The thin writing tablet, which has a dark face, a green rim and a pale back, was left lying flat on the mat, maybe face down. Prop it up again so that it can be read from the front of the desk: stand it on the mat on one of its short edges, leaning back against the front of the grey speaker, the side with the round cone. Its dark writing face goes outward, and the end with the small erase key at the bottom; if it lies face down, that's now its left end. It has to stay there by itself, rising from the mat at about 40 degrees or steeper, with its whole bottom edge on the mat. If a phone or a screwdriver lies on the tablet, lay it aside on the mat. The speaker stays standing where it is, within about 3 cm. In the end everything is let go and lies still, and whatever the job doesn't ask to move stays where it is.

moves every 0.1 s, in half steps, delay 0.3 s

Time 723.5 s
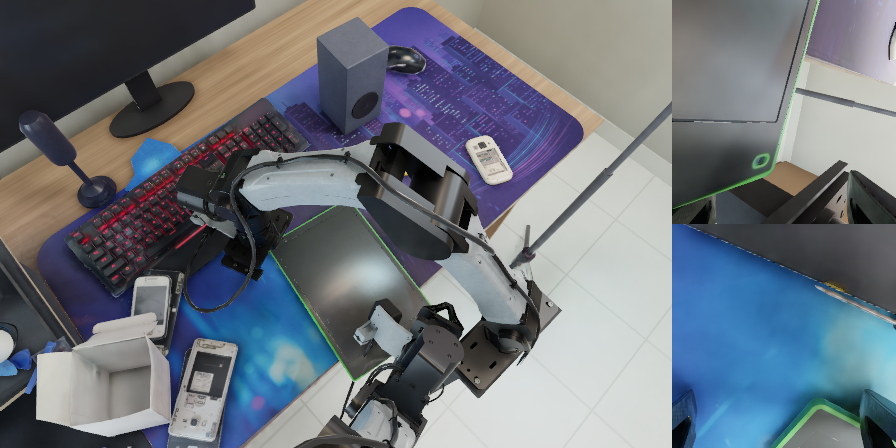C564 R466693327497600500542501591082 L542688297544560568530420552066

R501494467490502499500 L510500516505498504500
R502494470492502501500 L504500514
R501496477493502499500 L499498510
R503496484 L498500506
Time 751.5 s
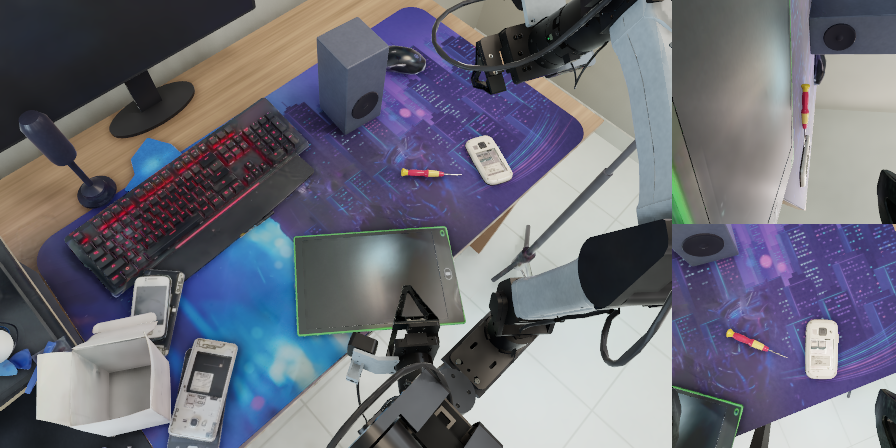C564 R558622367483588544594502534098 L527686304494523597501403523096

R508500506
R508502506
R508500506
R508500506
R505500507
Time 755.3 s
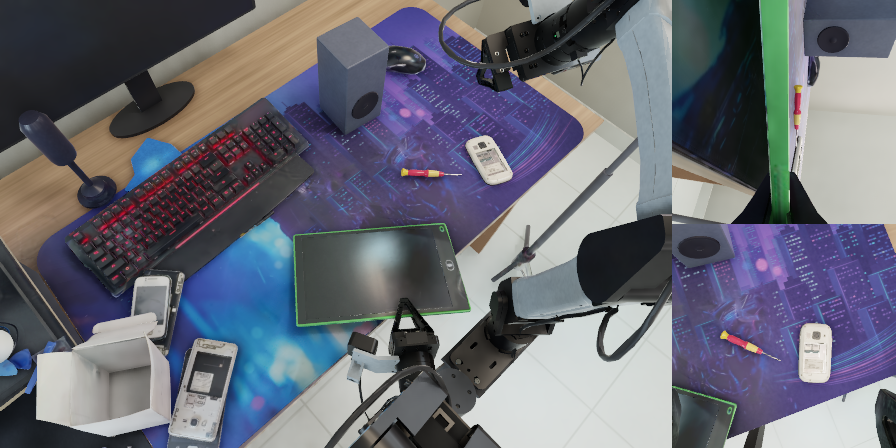C564 R560621368483588544594500535098 L527684304493521597498402521006

L496496502499504507495
L494480508501506511495
L490452518506512518495
L483426530510516522495
L482414537513518524495
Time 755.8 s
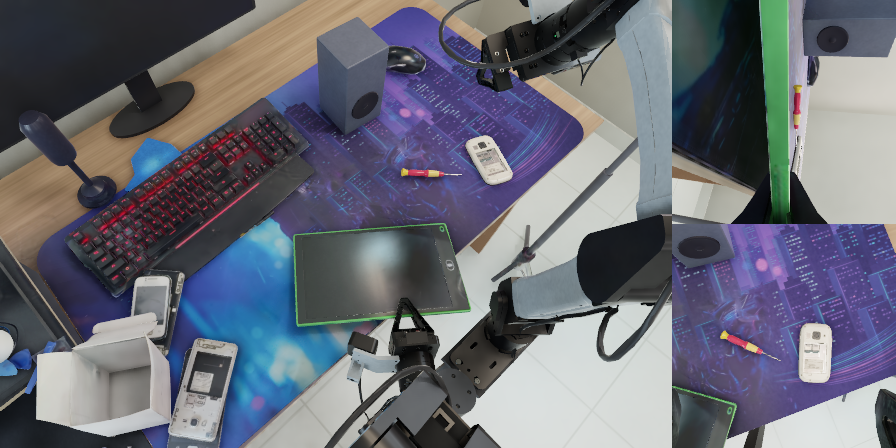C564 R560621368483588544594500535098 L527684304493521598499402521006

L487412541518518523495
L495440525511516517495
L504462511508512509495
L509470502506508502495
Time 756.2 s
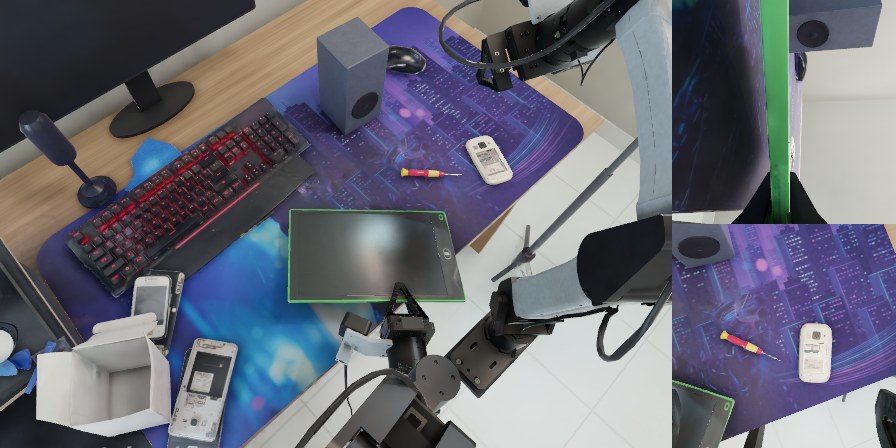C564 R560621368483588544594500535098 L524676309498518598510402518006

L504472501507504498495
L502470501507502495495
L499470502507500495495
L497474500507500495495
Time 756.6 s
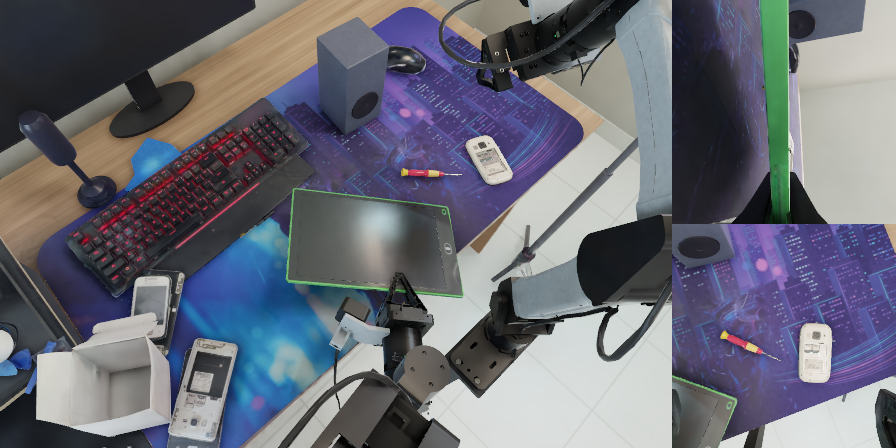C564 R560621368483588545594500535098 L524674311502517599518403516006

L496488502
L496498499
hold
hold
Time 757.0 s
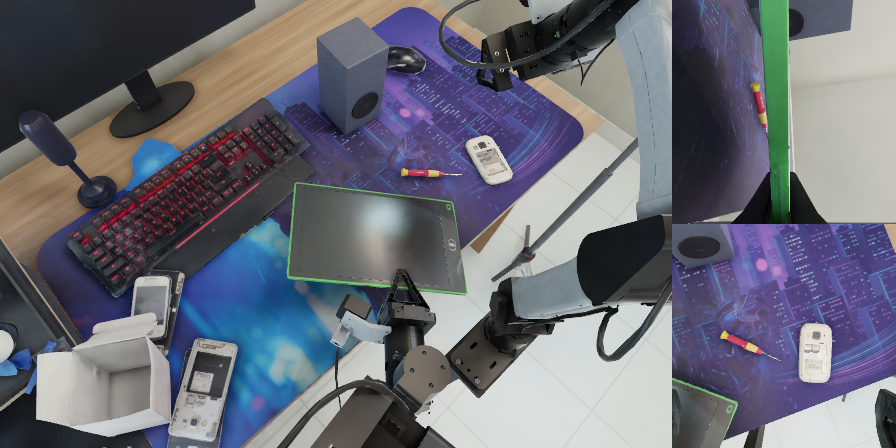C564 R560621368483588545594500535098 L524670311503514599517402513006

hold
hold
hold
hold
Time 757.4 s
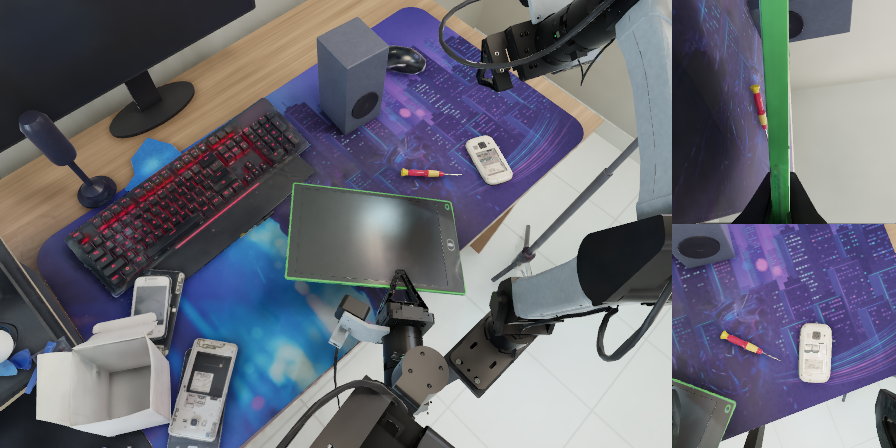C564 R560621368483588545594500535098 L524670311503514599517402513006

L496486515503504505495
L491470529508508512495
L487450552515518523495
L492434569520526530495
L500426581524532533495
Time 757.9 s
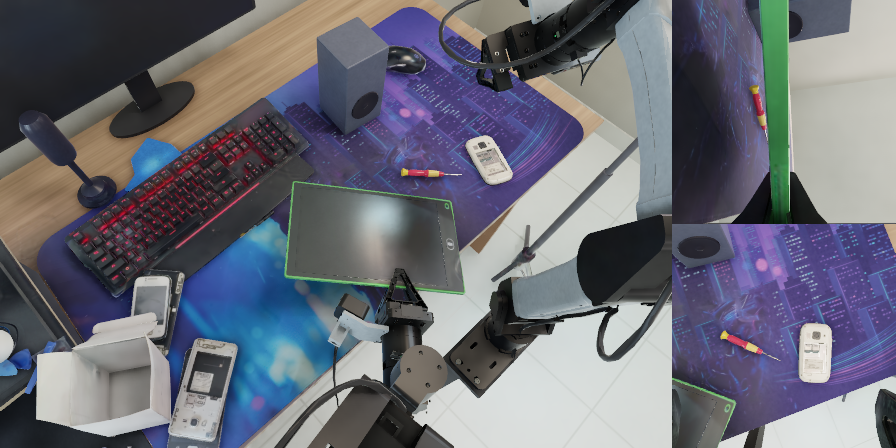C564 R560621368483588545594500535098 L523670312503514599518402513006

L511424583529538534495
L521446559521534528495
L522456561520536530495
L519462568520536532495
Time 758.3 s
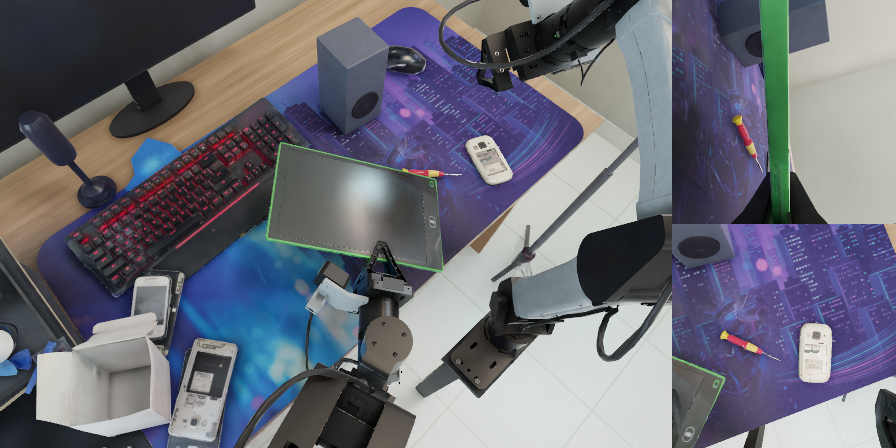C564 R560621368483588545594500535098 L516663322508507599531405504006

L516470558518528525495
L515486563515530528495
L515498570513534534495
L508494587517538538495
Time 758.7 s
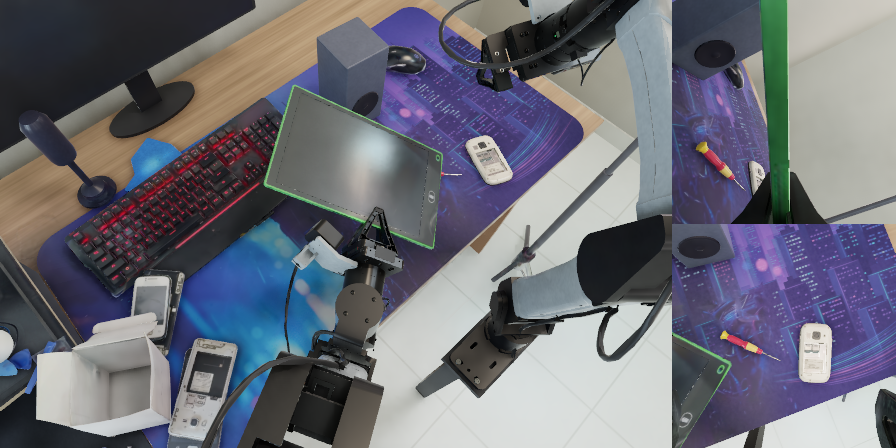C564 R560621368483588545594500535098 L515654332521498598543410489006

L503490589523538541495
L509494586523540541495
L511500583522542542495
L510506581522542542495
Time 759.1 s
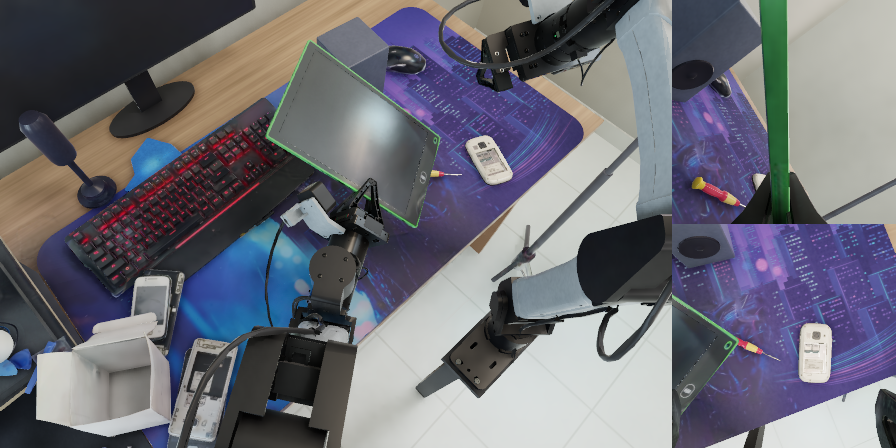C564 R560621368483588545594500535098 L512652344533494594554419476006

L507508582525542542495
L506514580526540540495
L504520579526540540495
L501528577525540539495
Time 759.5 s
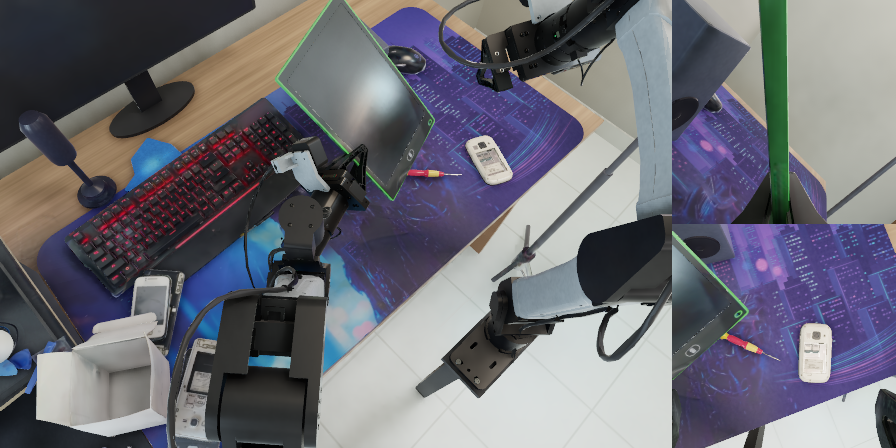C564 R560621368483588545594500535098 L510650358550493586562434458006

L499534575526538540495
L503526547520530530495
L502534544521528528495
L503538549519528527495
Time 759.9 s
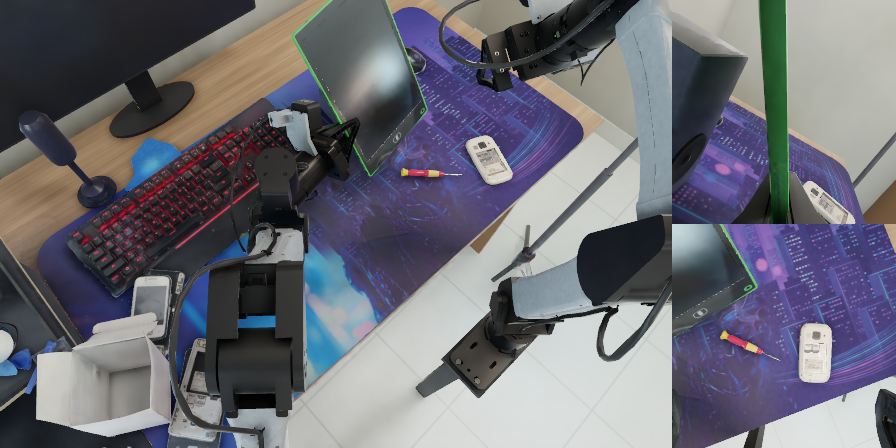C564 R560621368483588545594500535098 L507652373565494576565452441006

L500542550519524524495
L496554536515520520495
L497554526511516515495
L499548520508514512495
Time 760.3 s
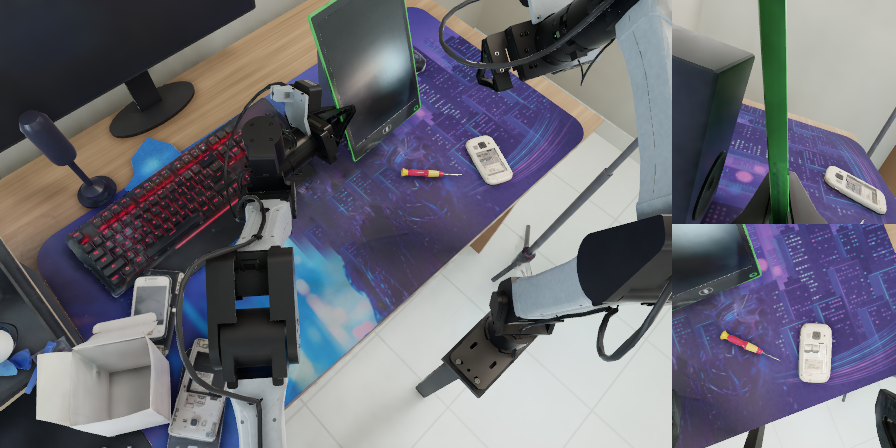C564 R560621368483588545594500535098 L506656382575498566562467429006

L500544516505510509495
L500538516505508507495
L500532513505508504495
L499532507
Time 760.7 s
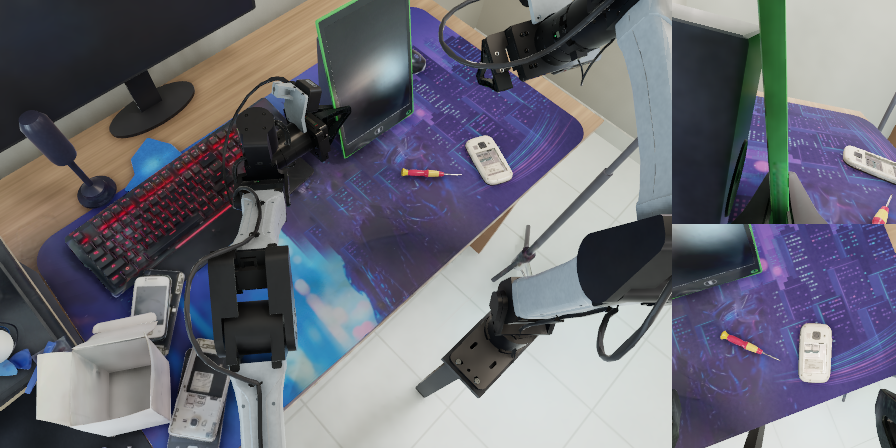C564 R560621368483588545594500535098 L505662386579500561559475423006

L499536504
L500538503
L500540503
L500536503
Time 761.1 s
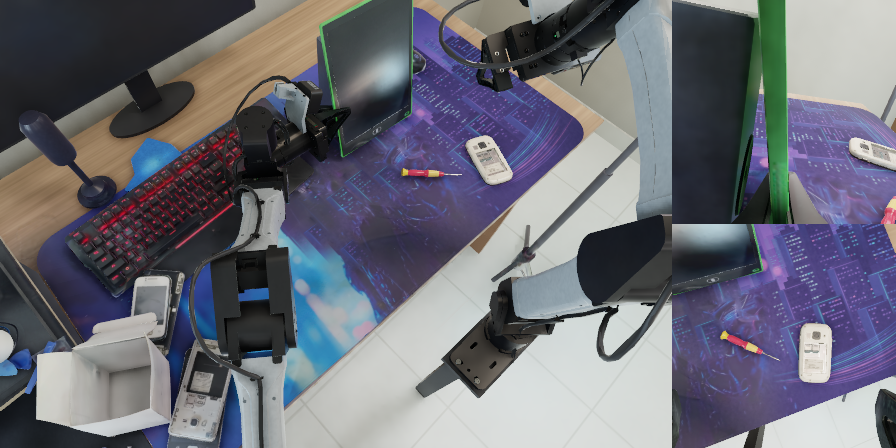C564 R560621368483588545594500535098 L505664387581500559558480421006

L500528503
L500524503
L500526503
L500526503
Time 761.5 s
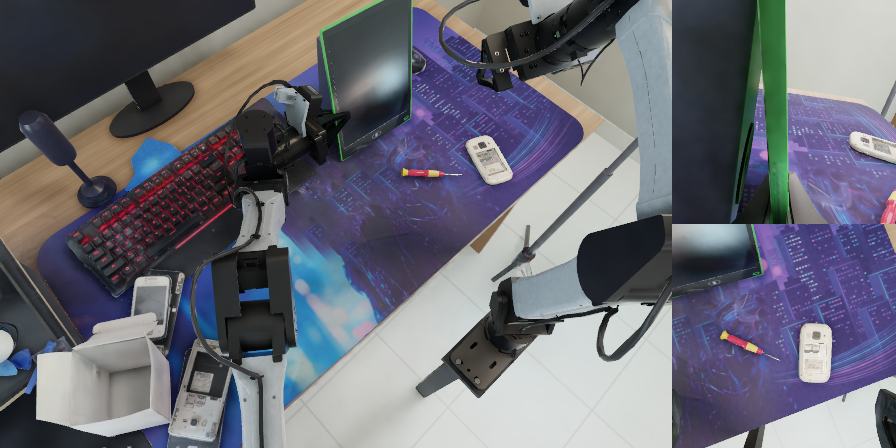C564 R560621368483588545594500535098 L505667387581501559557479421006

L500526503
L500526503
L499526502493500499495
L499524502493498499495
L499524502493498499495
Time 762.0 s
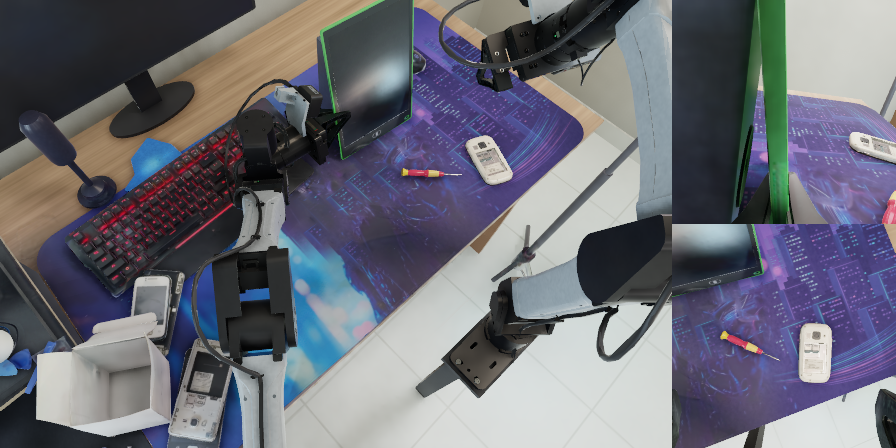C564 R560621368483588545594500535098 L505666388582500558557481420006

L499524502493498499495
L499514502494500498495
L502502501
L502504501494502498495
L500504503494502498495
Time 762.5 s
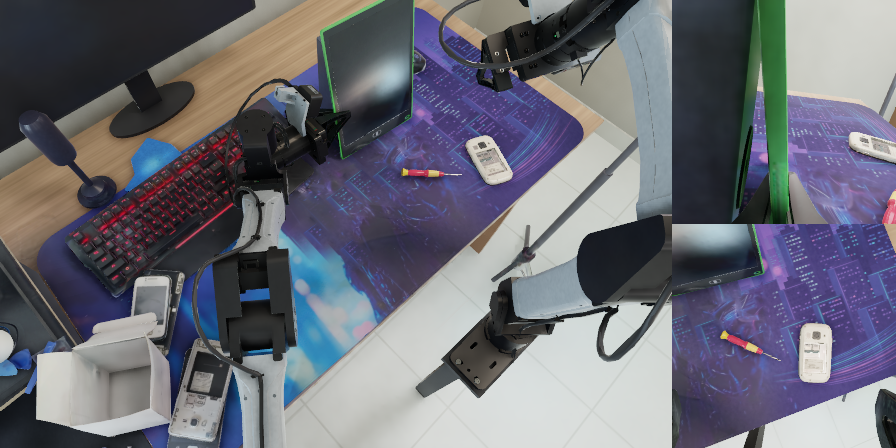C564 R560621368483588544594500535098 L505666388582499557556481419006

L502504501497502497517
L500502500497500497517
L501502498498500499512
L500490500
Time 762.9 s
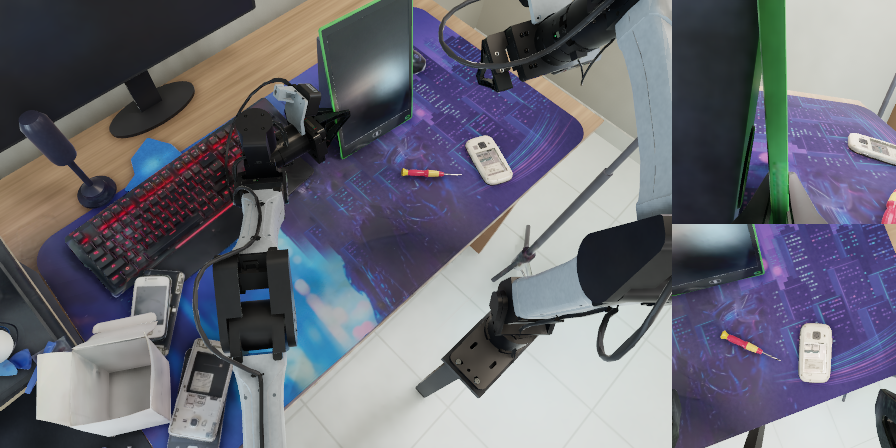C564 R560621368483588544594500535098 L505667388582499557556479420008

L500484500
L502484501
L488482490500500500526
L474482481500500500526
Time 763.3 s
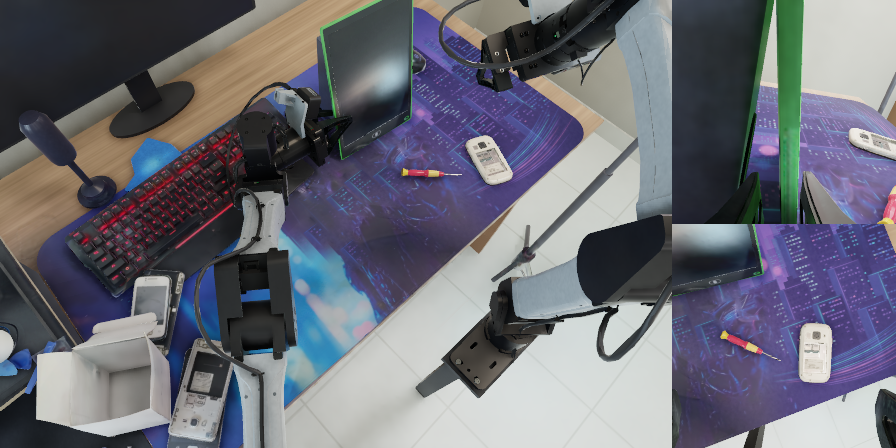C564 R560621368483588544594500535098 L505669388582500557555477420022

L452474464500500500513
L436446454
L454420464510502501500
L463406466513504500500
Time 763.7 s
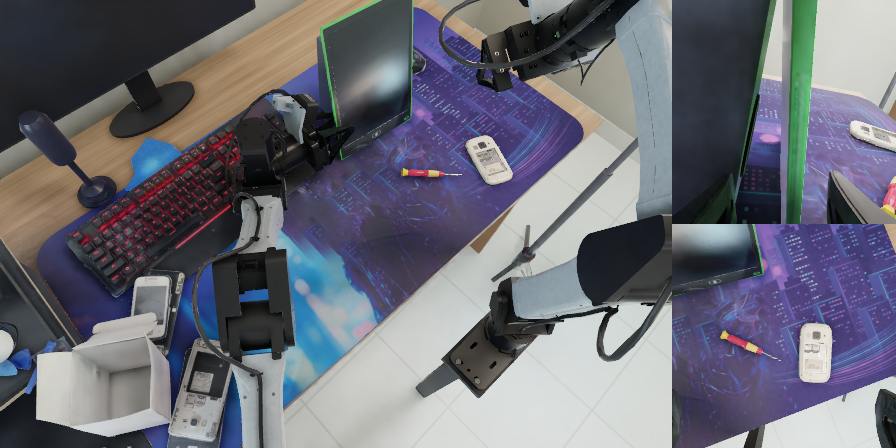C564 R560621368483588544594500535098 L503674386582502558556474421047

L474414462510506501500
L480426462507506501500
L487434468506506502500
L485418469507506501500
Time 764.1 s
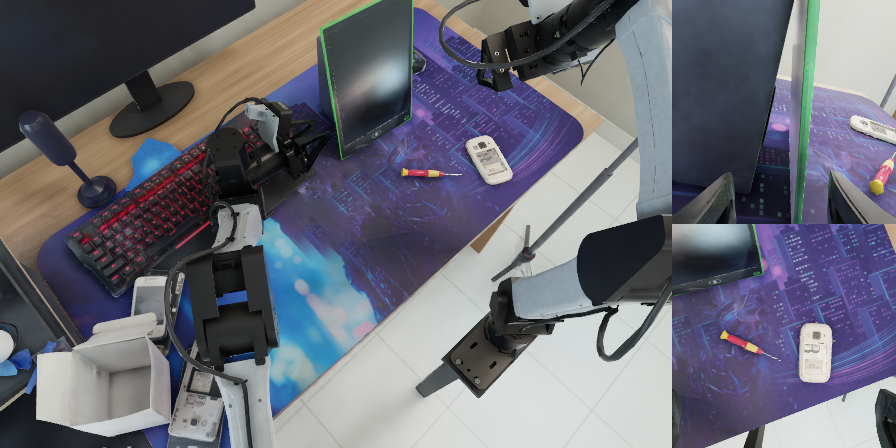C564 R560621368483588544594500535098 L493670382580501560558475422047

L486400464507504501500
L493408471507504501500
L500420479509504502500
L504444485506504502500
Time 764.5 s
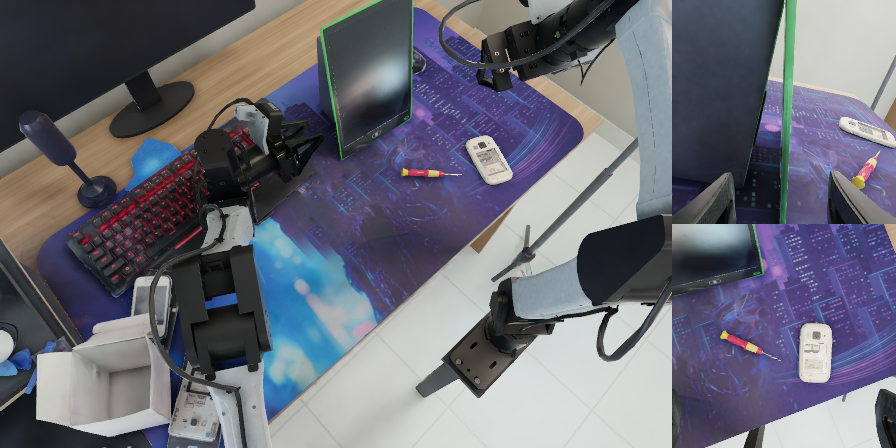C564 R560621368483588544594500535098 L489666378581501559557474422047

L506464487
L506468487
L506466487504504501500
L505466491506504502500
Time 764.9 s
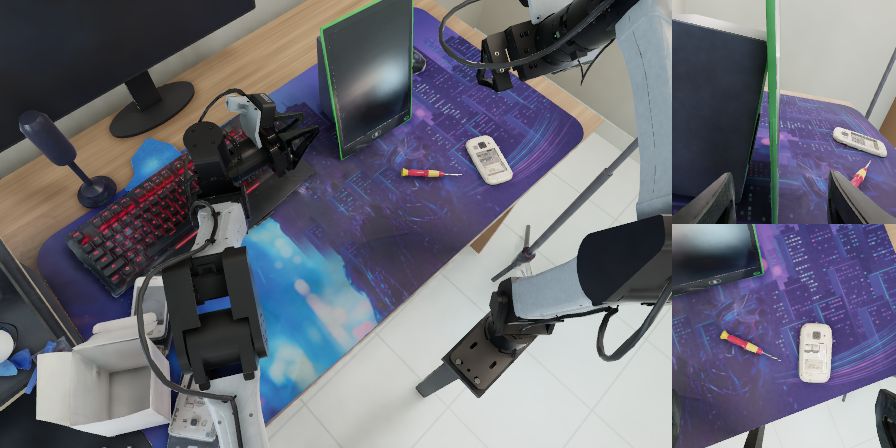C564 R560621368483588544594500535098 L488659376581500559557476421047

L502470494506502502500
L503484497
hold
L500508500
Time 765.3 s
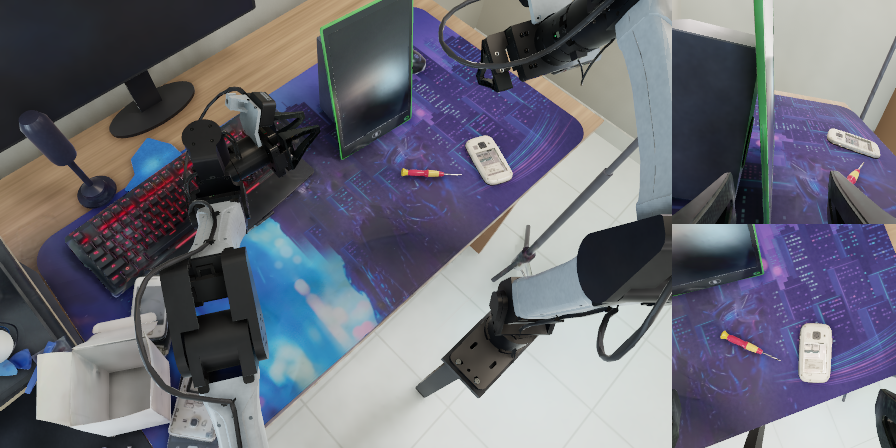C564 R560621368483588544594500535098 L489657375582500558556476421047

L500508500
L500506500
L500506500
L500506500
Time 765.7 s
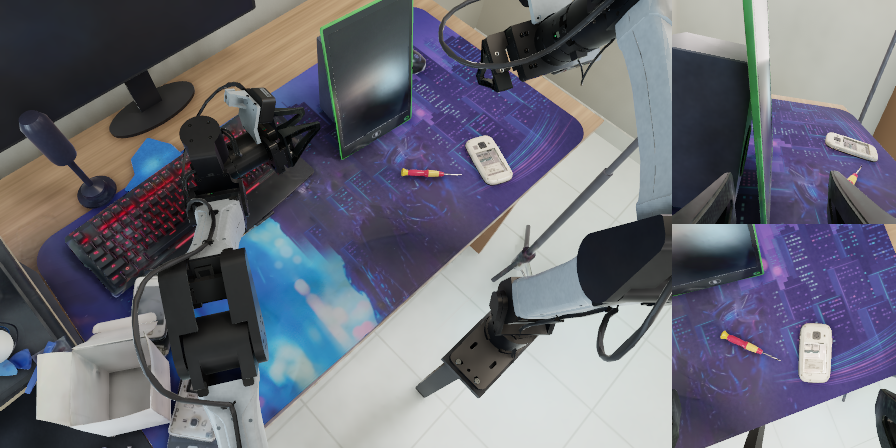C564 R560621368483588544594500535098 L489654375582499557556478420047

L499504502
hold
hold
hold
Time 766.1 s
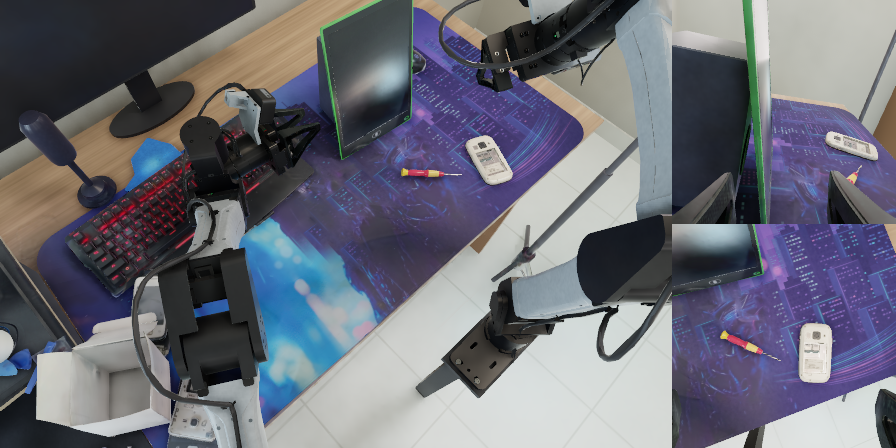C564 R560621368483588544594500535098 L489655375582499557556478420047

hold
hold
hold
hold
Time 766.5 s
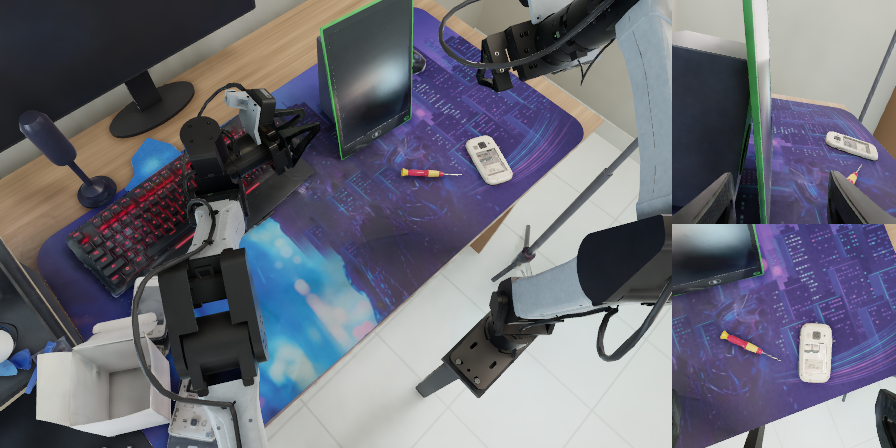C564 R560621368483588544594500535098 L489655375582499557556478420047

hold
hold
hold
hold
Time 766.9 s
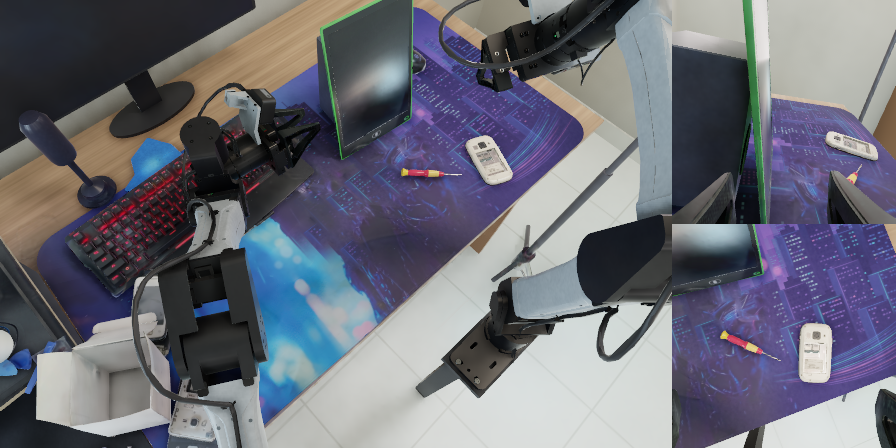C564 R560621368483588544594500535098 L489655375582499557556478420047

done
